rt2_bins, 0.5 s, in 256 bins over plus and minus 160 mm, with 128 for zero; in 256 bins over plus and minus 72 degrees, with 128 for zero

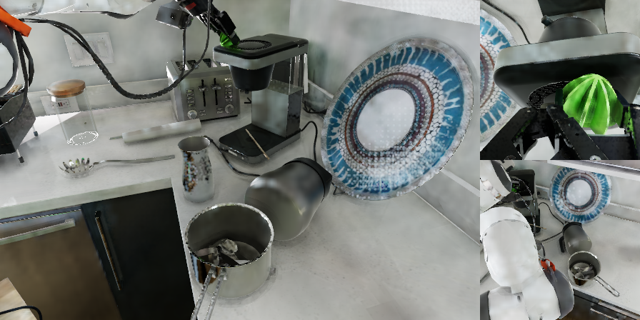R 809 68 367, 61 -20 -77, 30 95 0, 51. Camera 131 -556 550, 63 56 -53, 65 -76 -2

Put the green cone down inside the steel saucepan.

0 121 127 146 128 128 128 222
